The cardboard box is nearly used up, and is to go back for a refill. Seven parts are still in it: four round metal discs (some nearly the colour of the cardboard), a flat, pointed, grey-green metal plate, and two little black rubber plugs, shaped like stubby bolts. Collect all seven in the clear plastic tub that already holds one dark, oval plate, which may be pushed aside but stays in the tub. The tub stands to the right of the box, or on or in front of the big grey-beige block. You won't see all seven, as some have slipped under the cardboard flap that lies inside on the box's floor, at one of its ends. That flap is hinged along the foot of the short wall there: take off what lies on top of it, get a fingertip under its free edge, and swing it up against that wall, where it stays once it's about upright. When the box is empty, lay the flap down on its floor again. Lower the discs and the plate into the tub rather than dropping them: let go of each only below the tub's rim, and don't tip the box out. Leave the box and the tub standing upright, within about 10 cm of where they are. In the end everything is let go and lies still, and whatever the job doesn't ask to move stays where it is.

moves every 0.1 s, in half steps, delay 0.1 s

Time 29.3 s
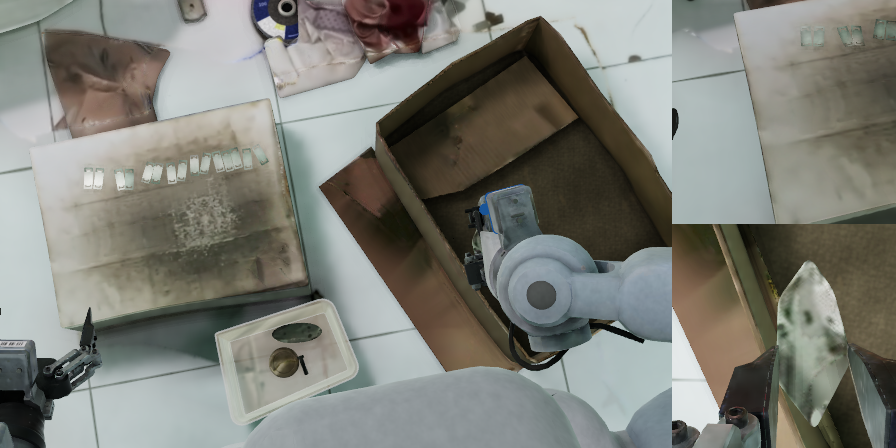C580 R540814291496597522596498526030e630719269 L418795279500556583600500500101e434710137

R376534440492486501490e401614519
R384544443492486499490e397606510
R386552442494486499490
R390554444494486499490
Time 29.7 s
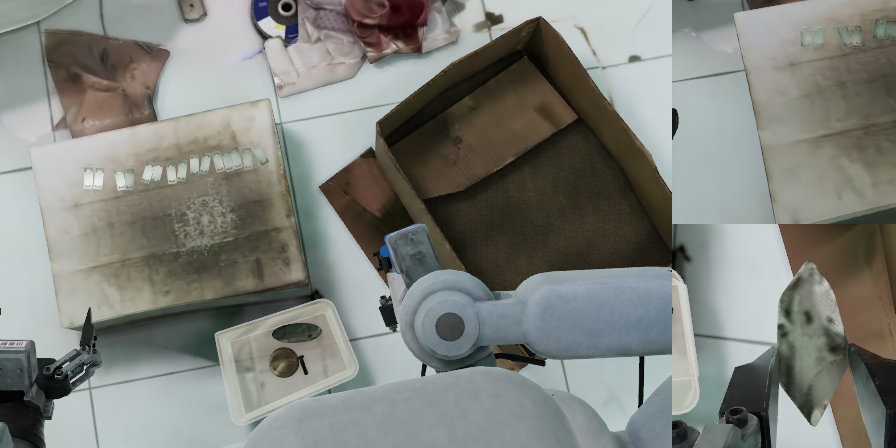C580 R519820281494598517594500535030e613737273 L418795279500556583600500500101e434710137

R393558441492488497490
R392556447494490497490
R394562445496490497490
R399566448496490497490
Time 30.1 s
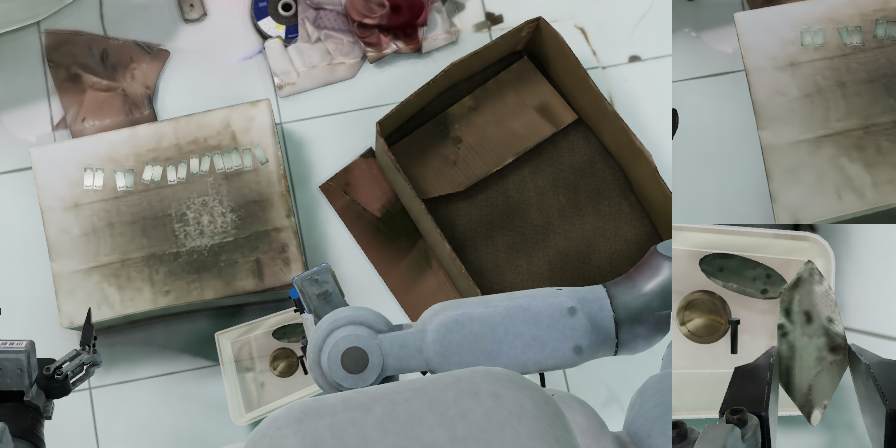C580 R494832269493599513590500544030e589752272 L418795279500556583600500500101e434710137

R416572455496494497490
R433576466
R463572479
R480566486e467508494
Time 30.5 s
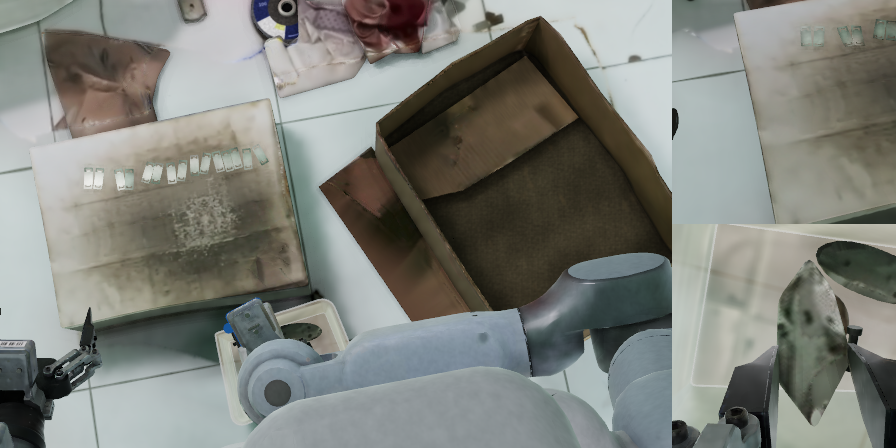C580 R480844262493599511588501547030e574757269 L418795279500556583600500500101e434710137

R494546497e484502501
R498530500
R497512504
R498504502
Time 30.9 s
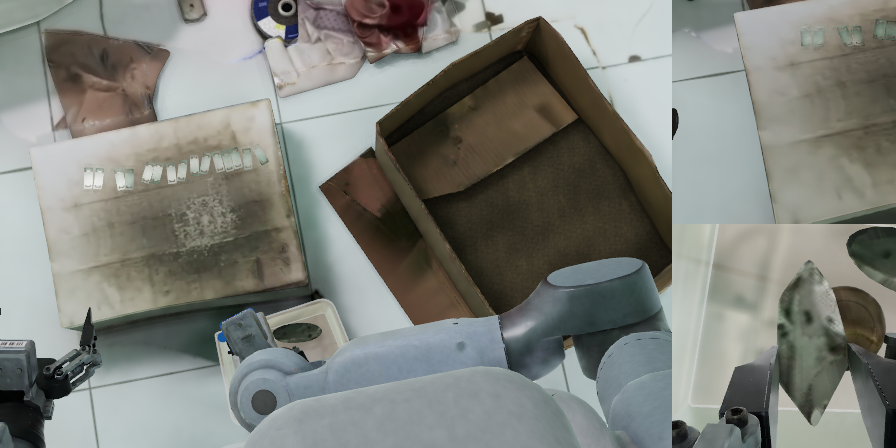C580 R479852261495599511589500546030e570758268 L418795279500556583600500500101e434710137

R496500501
R496500499
R496500499
hold
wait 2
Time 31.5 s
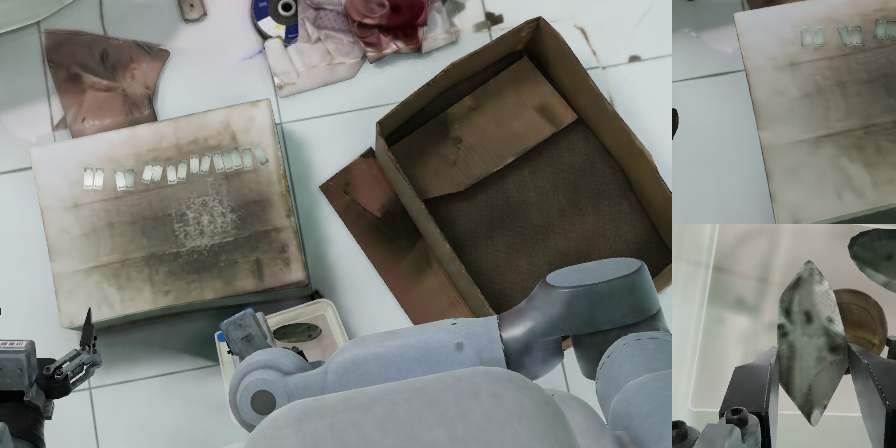C580 R479852261494599511589500546030e570758268 L418795279500556583600500500101e434710137

hold
R500500500500498500528
R500500500500498500528
R500488502500498500522
R501476504500500500507
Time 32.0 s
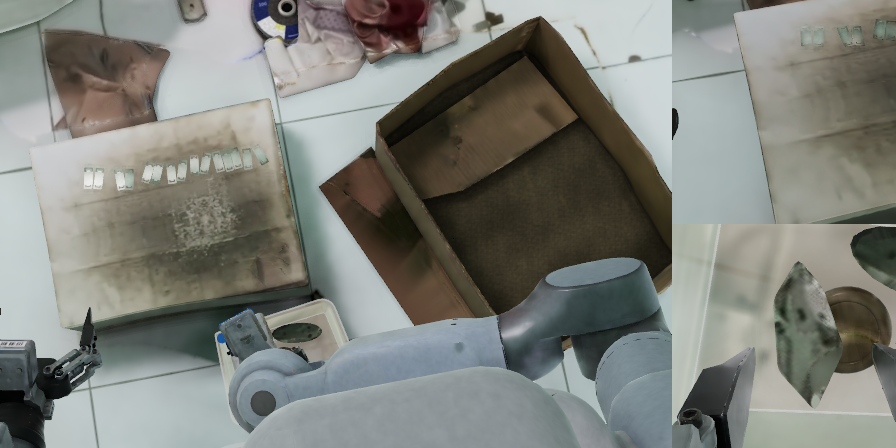C580 R479852260494599511588500547055e571758269 L418795279500556583600500500101e434710137

R516450515
R532434528
R554422552
R568418565
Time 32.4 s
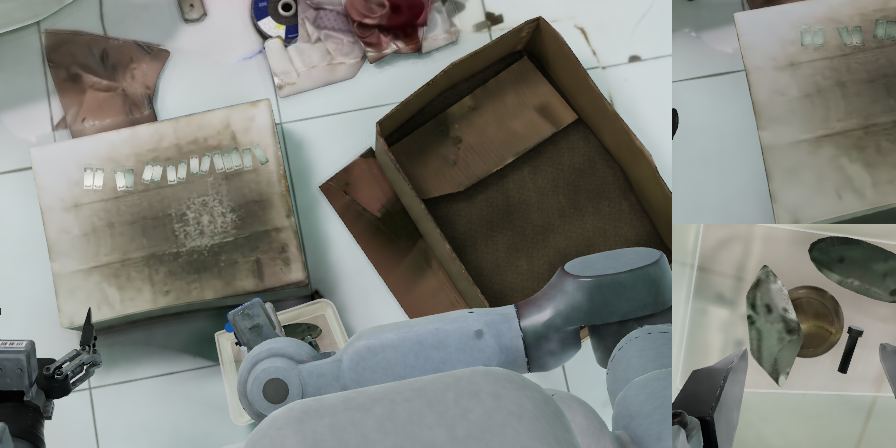C580 R485841265495599510588500547056e578754273 L418795279500556583600500500101e434710137

R584422580506488501500
R584426580512478500500e588428566
R577436570521462498500e575418572
R566444562527446497500
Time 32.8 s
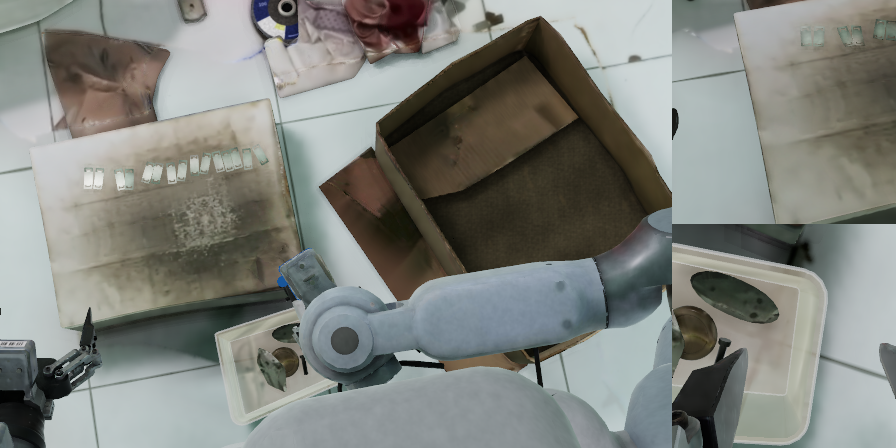C580 R502827281494598518580494559056e594743283 L418795279500556583600500500101e434710137

R559454549529442495500
R559460545530444493500e552414550
R554466538528444493500e548406551
R556468542528442493500
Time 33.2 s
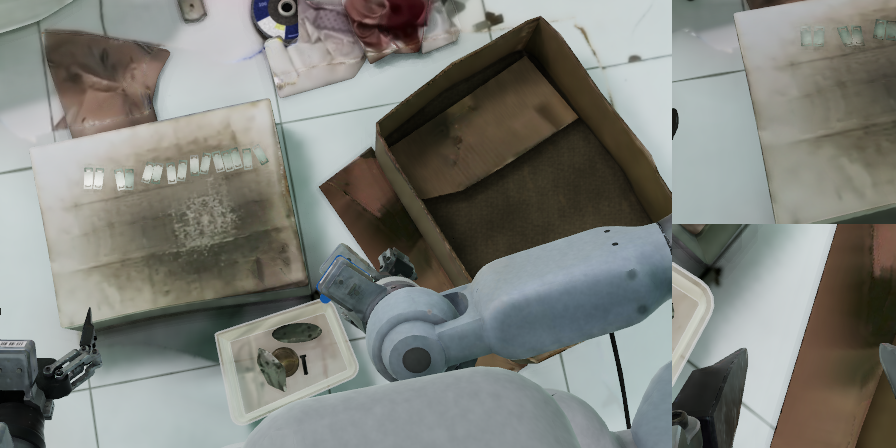C580 R511820290487594533554479581056e605729291 L418795279500556583600500500101e434710137

R558474539528444493500
R561476537528446491500
R563482537526446490500e533386532
R564486542528444491500e522378534
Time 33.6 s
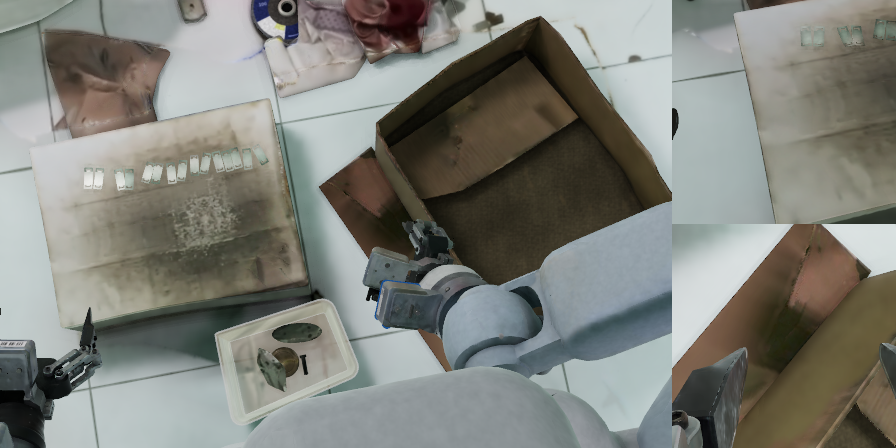C580 R520814298475586544517459590056e615711296 L418795279500556583600500500101e434710137

R570498551530444491500
R577514548528446491500
R581534557528448489500
R583548559528448489500e484454522
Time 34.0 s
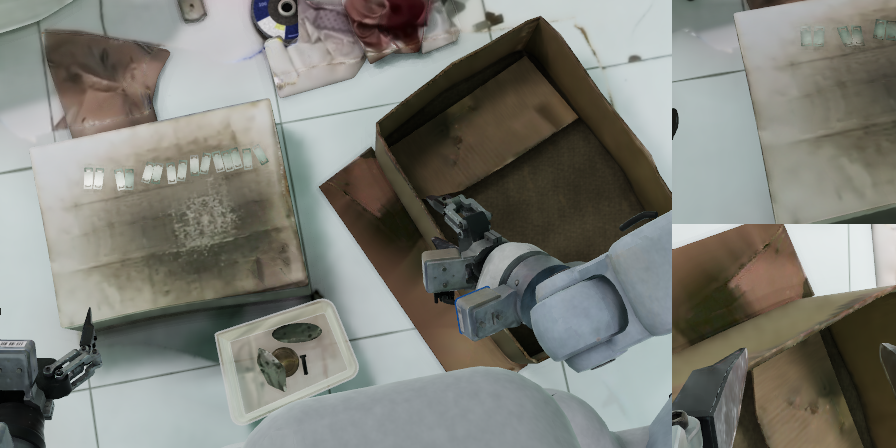C580 R532815308456576547476439576056e617691301 L418795279500556583600500500101e434710137

R588572564522460490500
R592588569518472491500
R580590563511488494500
R568588550
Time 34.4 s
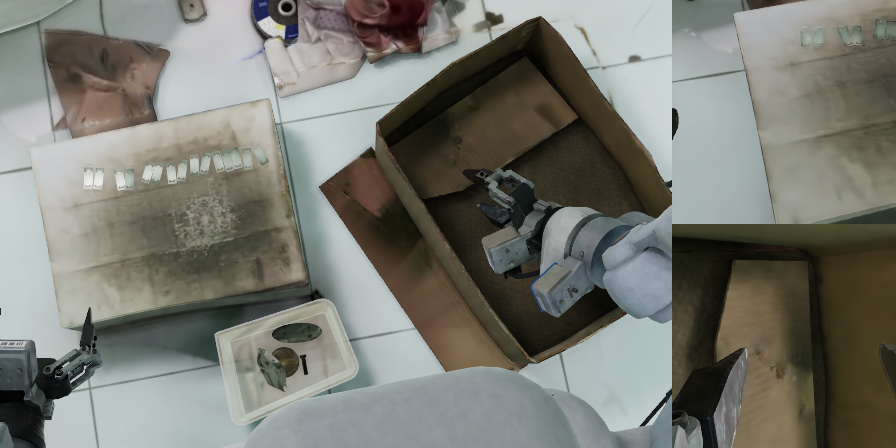C580 R547830321448572546459432560056e614691304 L418795279500556583600500500101e434710137

R544572536
R533560530e498544489
R520542516e502534488
R513528508
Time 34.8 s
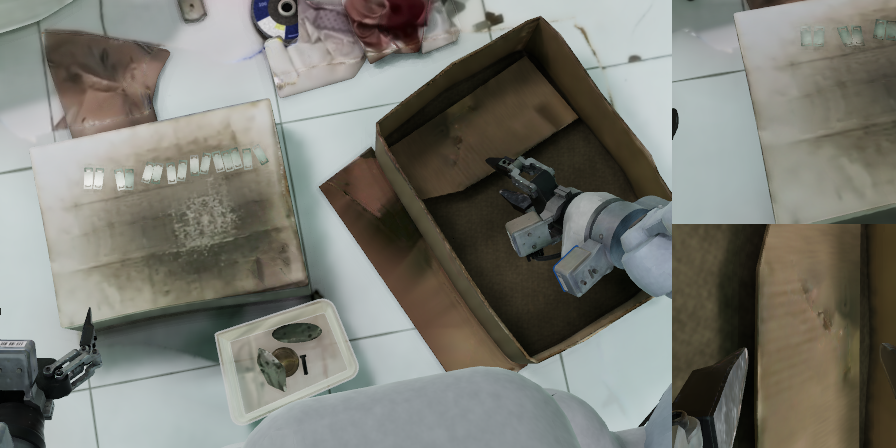C580 R553841326449572546458432560056e612698303 L418795279500556583600500500101e434710137

R506514503
R500504502
hold
hold
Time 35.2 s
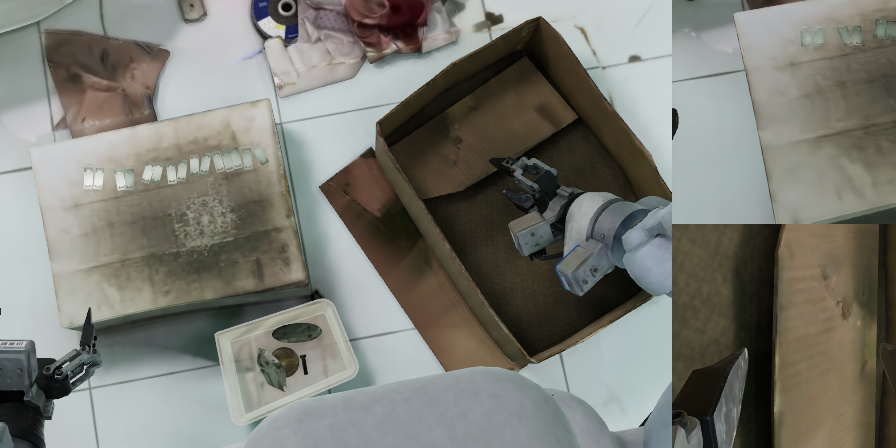C580 R554843326449572547458432560056e611702303 L418795279500556583600500500101e434710137

hold
R497510506
R494522509
R489536516
R486542524
R483530529
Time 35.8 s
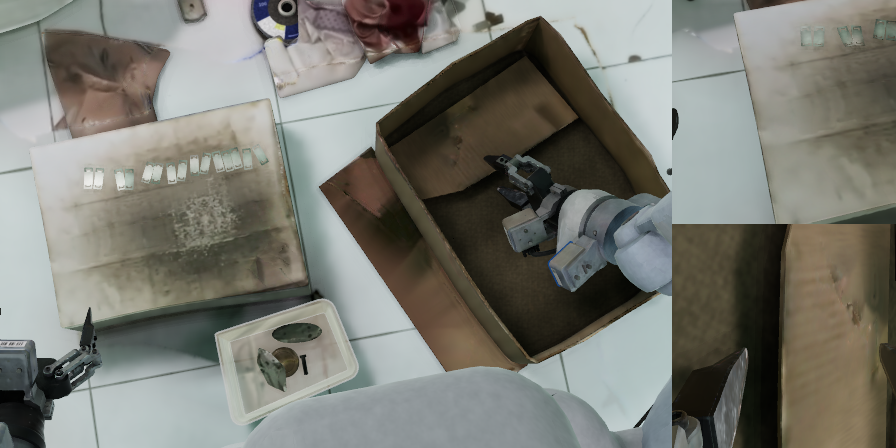C580 R553848328449572547458432560056e609705303 L418795279500556583600500500101e434710137

R480514533
R483492529
R484478524
R488452522
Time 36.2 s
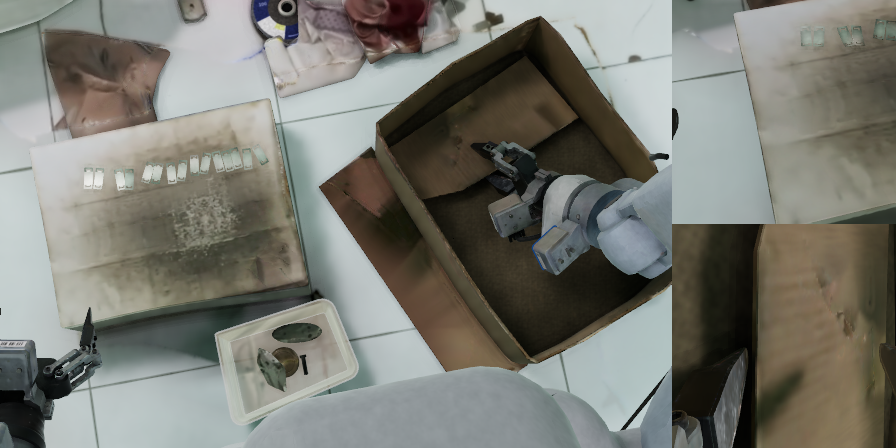C580 R548849334449572546458432560056e607705305 L418795279500556583600500500101e434710137

R490434521e535444498
R485428526e538440494
R478428533
R466434543
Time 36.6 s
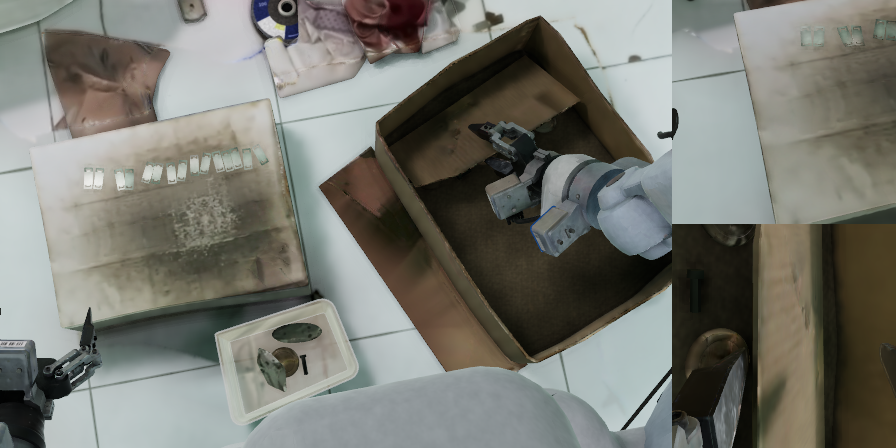C580 R546839338450573546458432560056e610697305 L418795279500556583600500500101e434710137

R465440551
R464454553
R459460558
R461474550
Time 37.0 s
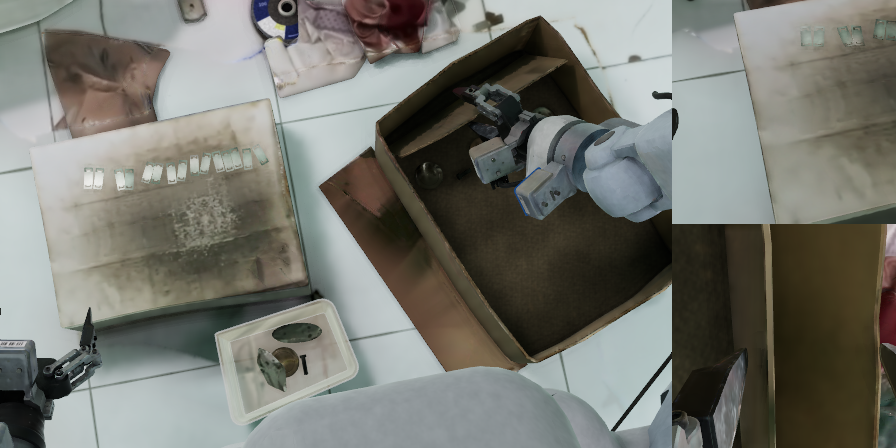C580 R540829347450573546458432561056e610689307 L418795279500556583600500500101e434710137

R470482545e495498503
R482492531e500502500
R490494523
R504492501498500500500
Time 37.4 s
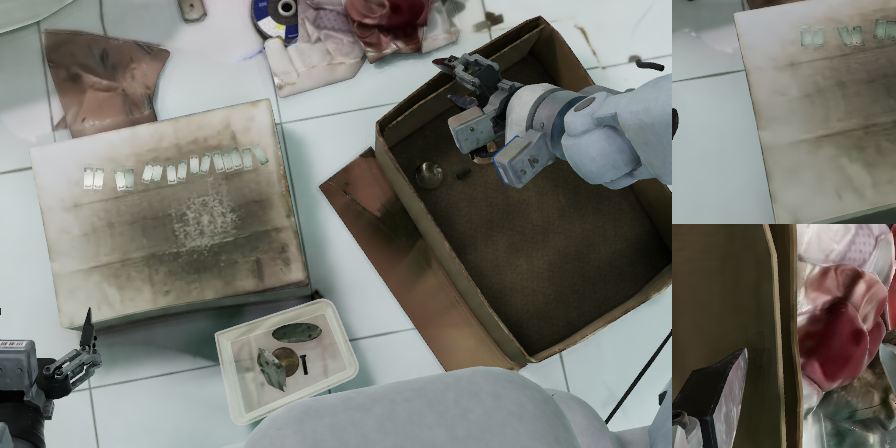C580 R534825355449572547458432560056e609688308 L418795279500556583600500500101e434710137

R508484487496500499500
R531466475489500496500
R547454465481498493500
R557442475465494494500
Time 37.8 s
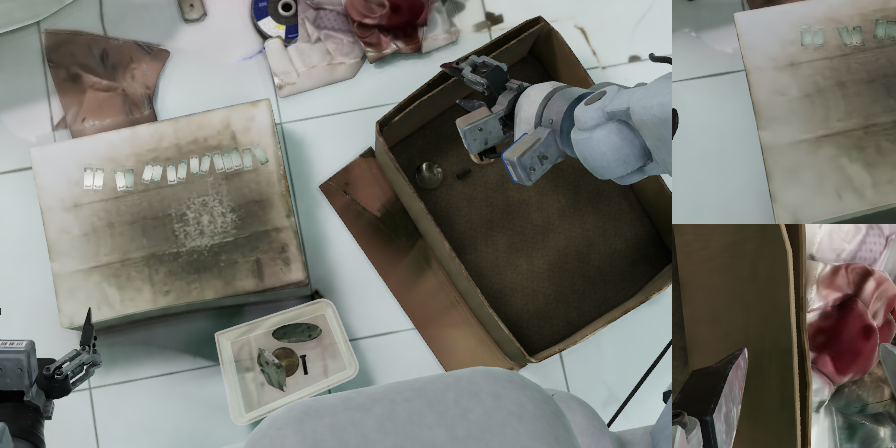C580 R538822351450576542456437564056e612682306 L418795279500556583600500500101e434710137

R562440484450490495500
R576432509448490493500e522438477
R584434517447490491500e506462491
R576442517450492493500
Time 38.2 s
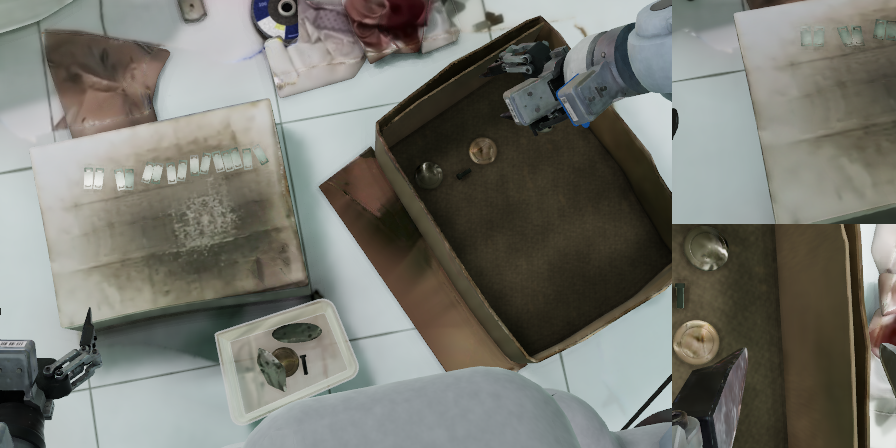C580 R552809343453588500448472580056e616669303 L418795279500556583600500500101e434710137

R567448522459492493500
R558462516467494494500
R549472513472494495500e488528512
R537484507483496495500e502530502
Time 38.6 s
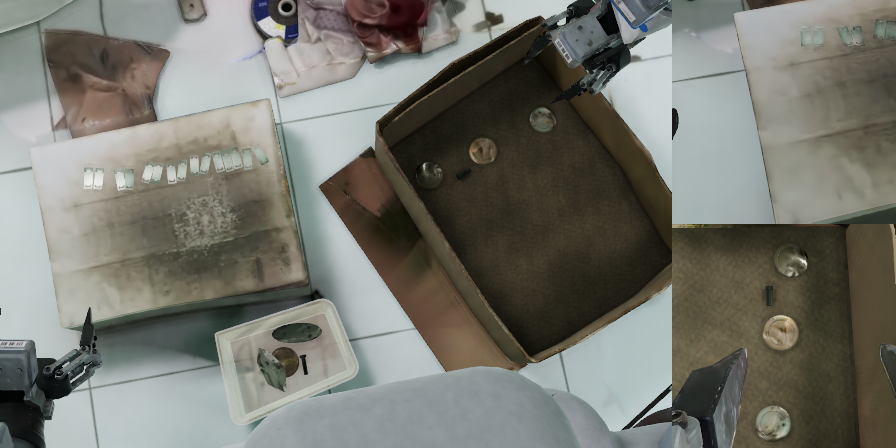C580 R564800344457586472442497581056e612668306 L418795279500556583600500500101e434710137

R521488510492500499500
R511494504
R506500501
hold
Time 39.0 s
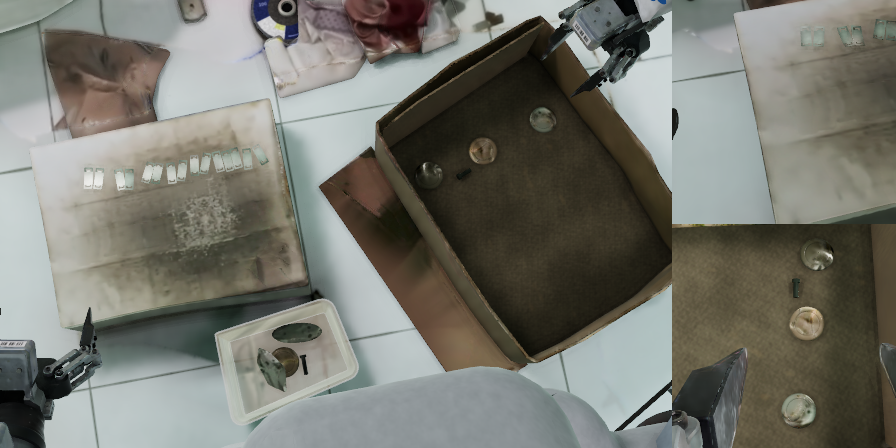C580 R566799346458585470442500581056e612671306 L418795279500556583600500500101e434710137

hold
R497510495
R491520492
R479548480
R468568472501500496500e500544502
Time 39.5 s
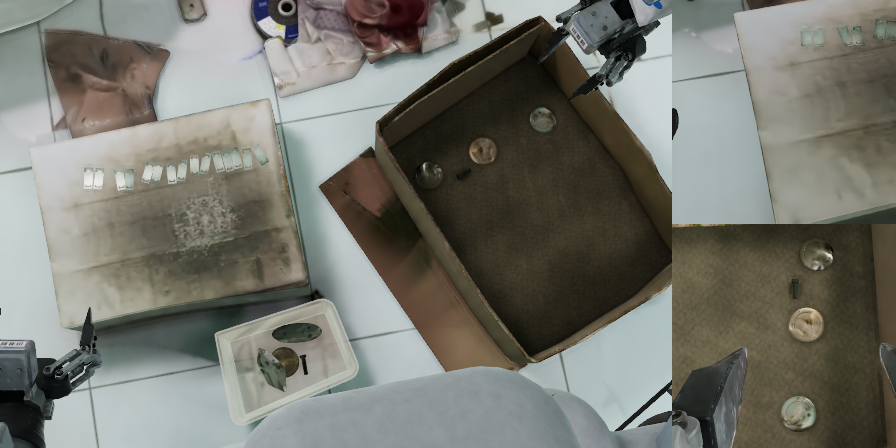C580 R564803345457585471442499582056e611674307 L418795279500556583600500500101e434710137

R457594456501500492500e498558502
R443606454505502495500
R441614445503500492500
R443616443503498492500
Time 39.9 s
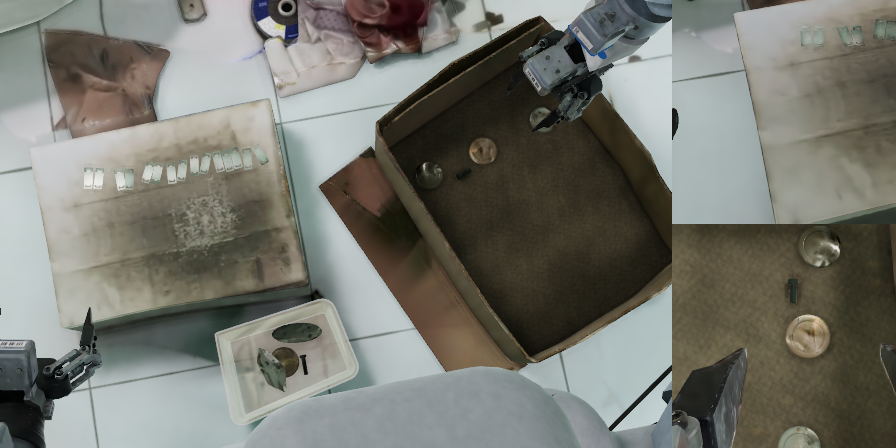C580 R555824338462589474443500582056e608684308 L418795279500556583600500500101e434710137

R452606451503498492500e466570510
R461598457501500492500e471572503
R468578472
R477564480
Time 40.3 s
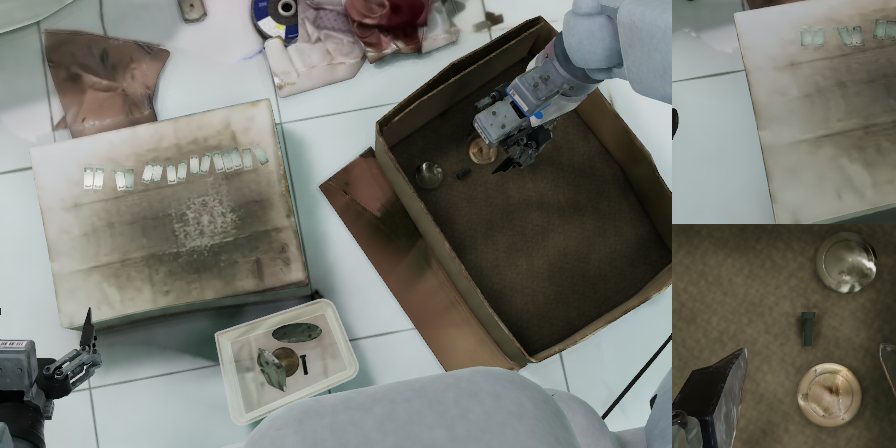C580 R547841330466591476443501582056e602695311 L418795279500556583600500500101e434710137

R493544493
R498530498
R500514502
R500504502
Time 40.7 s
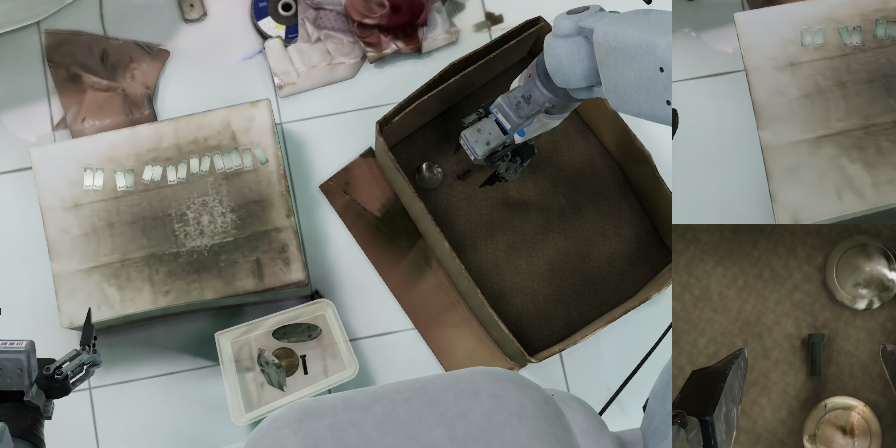C580 R545849329467591476443501582056e598702311 L418795279500556583600500500101e434710137

hold
hold
R498512502502508500469
R498522502502516500469
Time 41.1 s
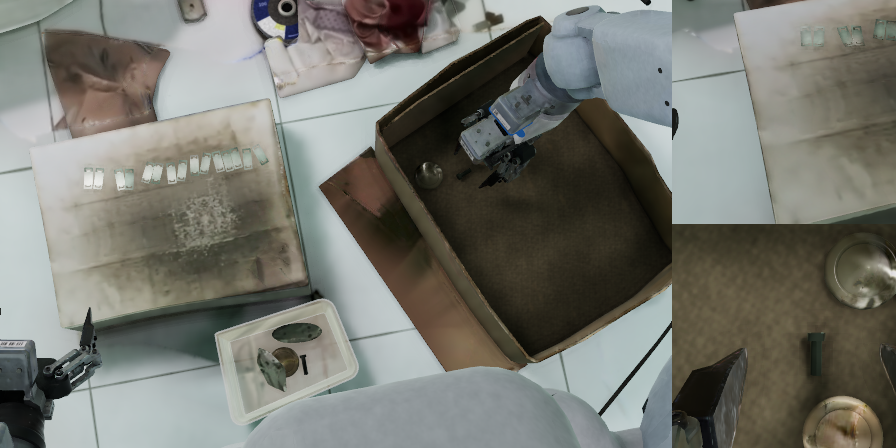C580 R544850329466591477444500583049e598703310 L418795279500556583600500500101e434710137

R501534496500518500477
R505540497498518500493
R506532499498512498500
R502520500
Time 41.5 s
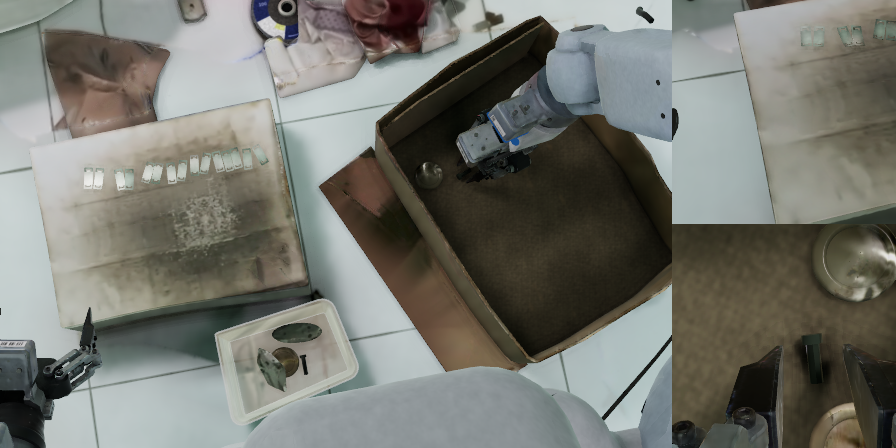C580 R545856328464591480454501589026e598707309 L418795279500556583600500500101e434710137

R500508502
hold
hold
hold
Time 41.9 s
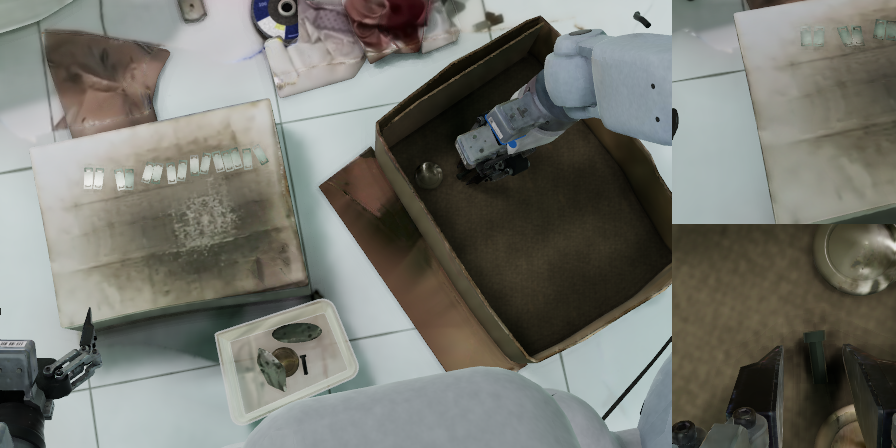C580 R545857329464591481454501589026e597709309 L418795279500556583600500500101e434710137

hold
R500500500500500500475
R500500500500500500475
R500500500500500500484
R500500500500500500495
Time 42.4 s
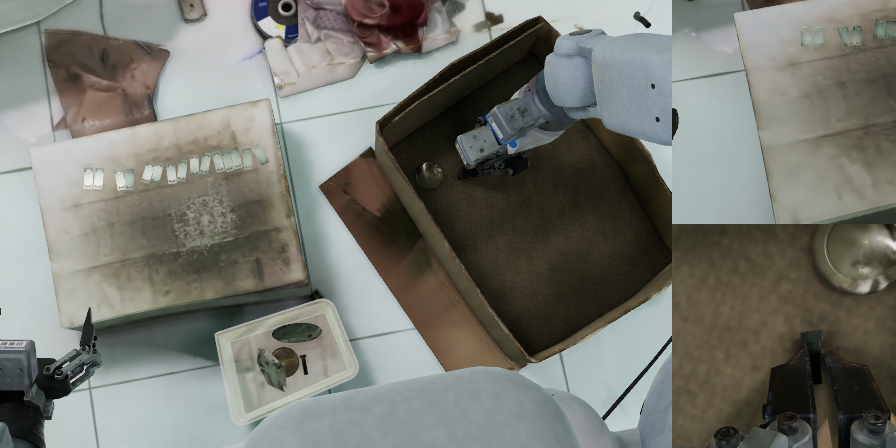C580 R545857329464591481454501589006e597708309 L418795279500556583600500500101e434710137

R500500500500500500495
R500500500500500500495
R498488500
R498474500
R493438495500502500495
R492412488500506498495
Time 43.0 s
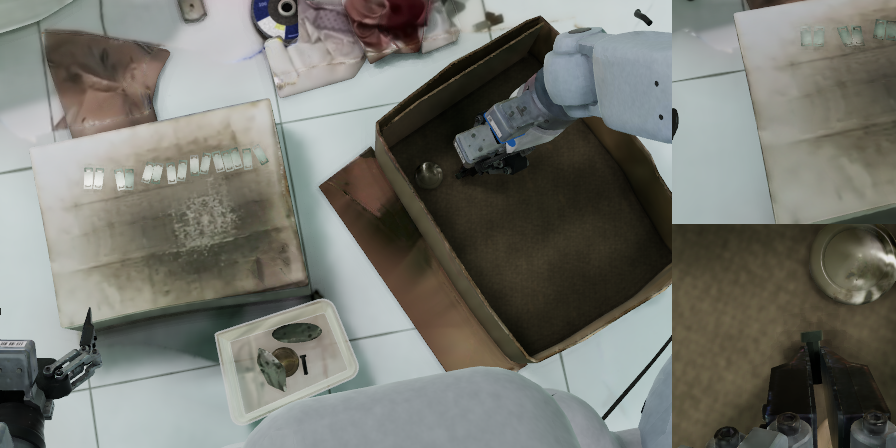C580 R544854329464591481455501589006e599705309 L418795279500556583600500500101e434710137

R477382478500516498495
R469364470500522498495e588416462
R453362455500526500495e588430450
R438368447500530500495
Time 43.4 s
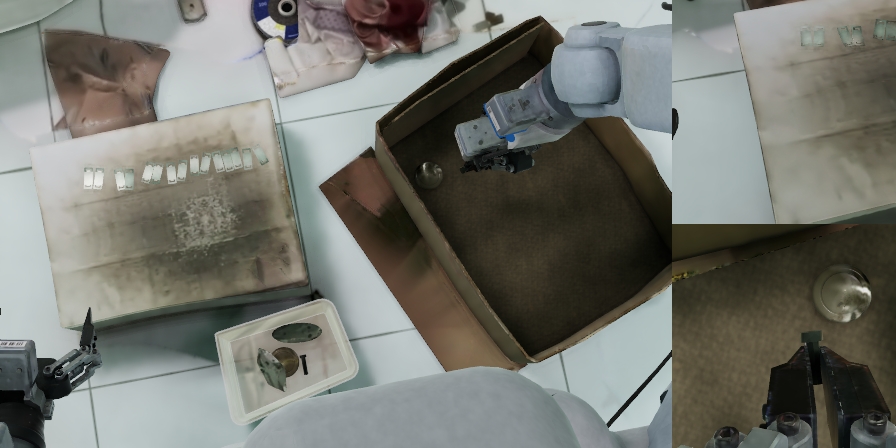C580 R542832325466593487468502595006e612690305 L418795279500556583600500500101e434710137

R421402427498530498495
R415432418498530498495
R404476398498532498495e496540497
R400504389499536496495
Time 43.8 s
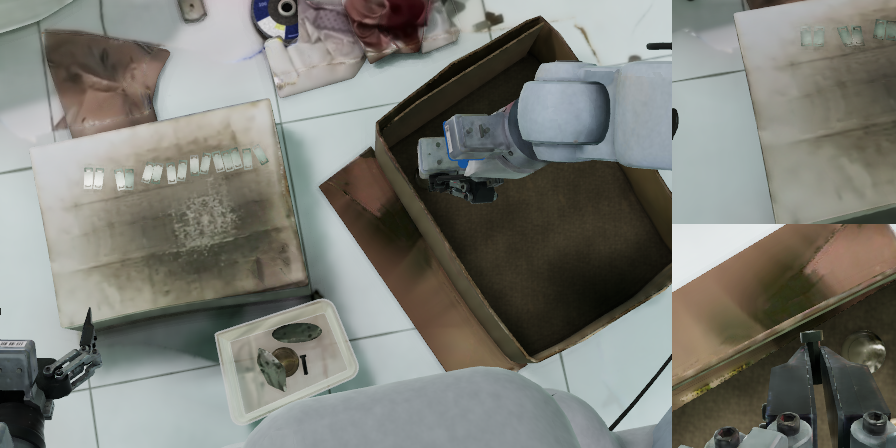C580 R526815313467594499497500600006e618689300 L418795279500556583600500500101e434710137

R398532377495534495495
R397542381497534495495
R406558388497534495495
R406564388496532497495e400626501
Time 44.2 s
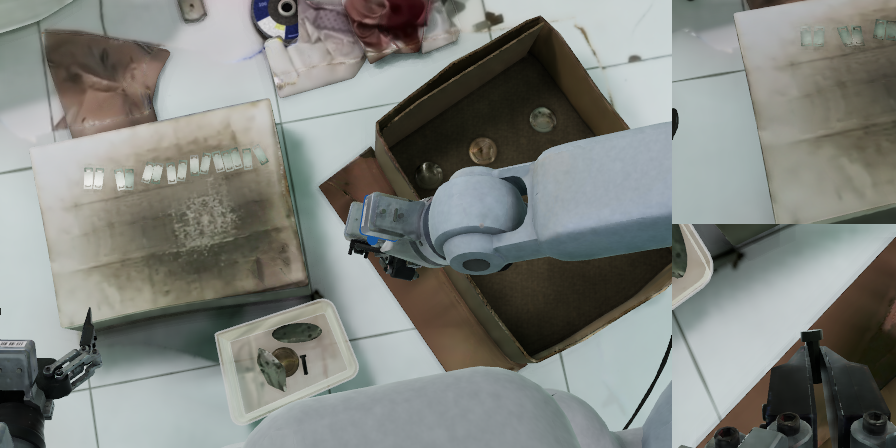C580 R507824291472596506523500597006e607710301 L418795279500556583600500500101e434710137

R412572399497532495495e387616497
R417578406499528494495
R433584419499522496495
R445586432496516497495e410574468
